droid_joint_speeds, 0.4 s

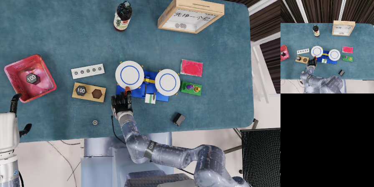R joints 126 -115 17 -51 80 50 -253, 418 97 96, 95 -32 1, 1 0 -100, 5, tips -10 102 112, -26 115 136, -29 76 89, -43 78 74, -58 79 61. L joints -3 -62 -4 -92 81 85 1, 330 454 198, 48 -39 -79, 87 10 48, 104, tips 11 65 141, 23 160 143, 23 80 76, 40 82 68, 57 81 60. Camera 350 246 894, 5 -25 -97, -3 -97 25

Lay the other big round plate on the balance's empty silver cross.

[-0.02, -0.08, 0.00, 0.09, -0.02, -0.02, -0.02, 1.00, 0.000, 0.000, 0.000, 0.000, 0.000, 0.000, 0.000, 0.000, 0.000, 0.000, 0.000, 0.000, 0.000, 0.000, 0.000, 0.00, 0.00, 0.00, 0.00, 0.00, 0.00, 0.00, 0.00, 0.000, 0.000, 0.000, 0.000, 0.000, 0.000, 0.000, 0.000, 0.000, 0.000, 0.000, 0.000, 0.000, 0.000, 0.000]
